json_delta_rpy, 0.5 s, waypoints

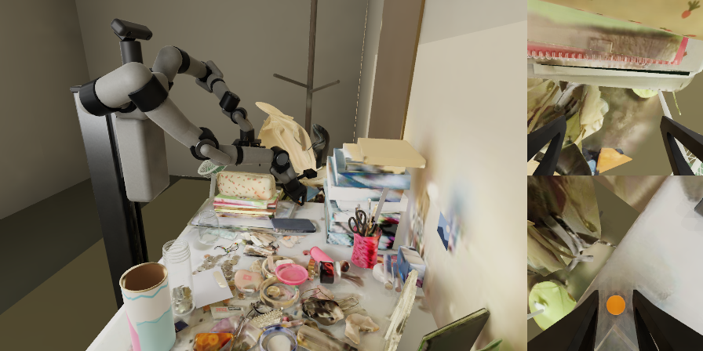R 523 174 16, 33 38 -86, 55 -82 -15, 30. L 314 179 172, 1 0 -100, -100 0 -1, 89. Camera 485 -963 539, -9 94 -34, 100 10 0

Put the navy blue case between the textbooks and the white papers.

{"right": {"position": {"x": -1.1, "y": -3.1, "z": 15.6}, "rotation": {"roll": 0.1, "pitch": 0.1, "yaw": -0.2}}}
